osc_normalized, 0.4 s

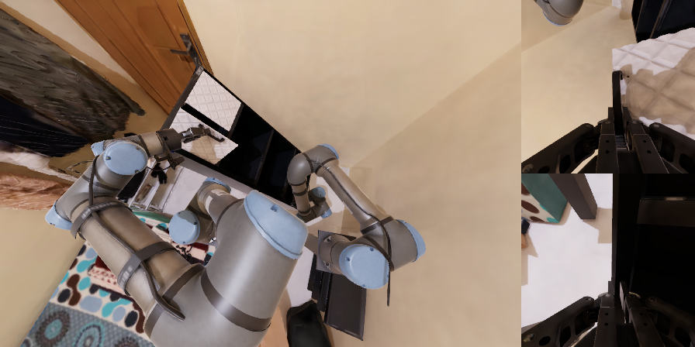R 246 -129 377, -23 48 -85, 97 9 -21, 11. L 371 306 1116, 67 -54 -51, 5 72 -69, 13. Camera 71 -20 1598, 31 15 -94, 18 -98 -10

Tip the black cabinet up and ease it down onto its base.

[0.001, -0.027, 0.013, 0.014, 0.002, 0.013, 0.77, 0.032, -0.134, 0.039, 0.039, 0.039, 0.014, 1.00]
